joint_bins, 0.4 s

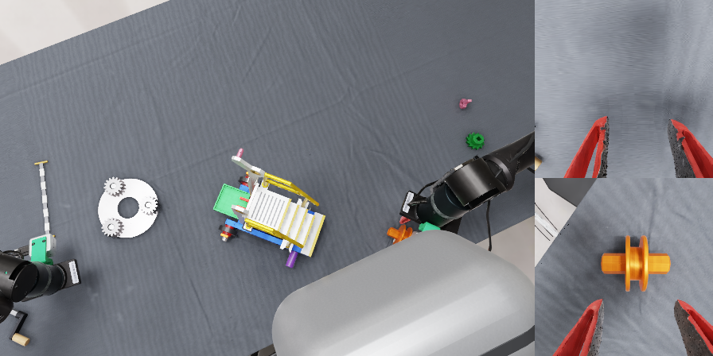R joints 12 115 -24 -25 -84 -37, 173 -253 92, -11 13 -98, 78 63 -1, 49. L joints -20 116 -78 19 75 -35, 391 461 44, 0 10 -100, -13 -99 -10, 37. Camera 217 68 923, 21 -10 -97, -44 -90 0

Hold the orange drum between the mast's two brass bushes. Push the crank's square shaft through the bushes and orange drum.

128 128 128 128 128 128 139 132 115 141 151 121 87 105
